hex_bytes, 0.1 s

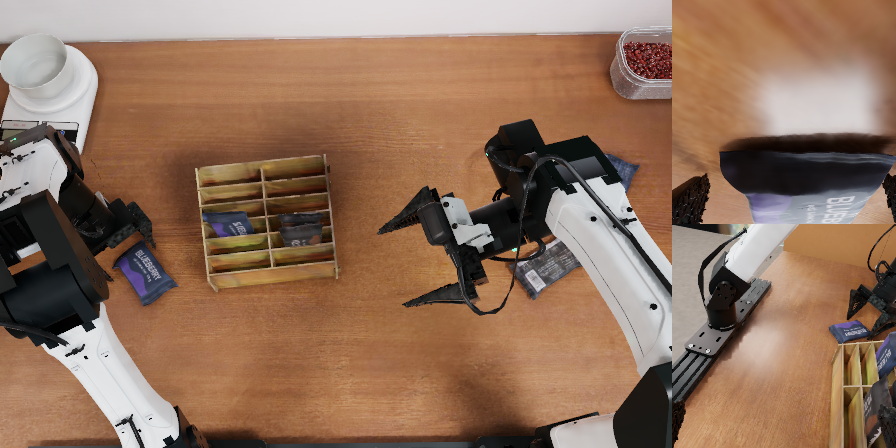R 64 645 205, -91 31 -27, -30 -6 95, 86. L -350 887 293, 25 93 -28, 75 0 66, 79. Camera 901, -2 93 37, 100 2 0

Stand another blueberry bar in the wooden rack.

8008008008008008000047FD7FB8038047F37F17F9
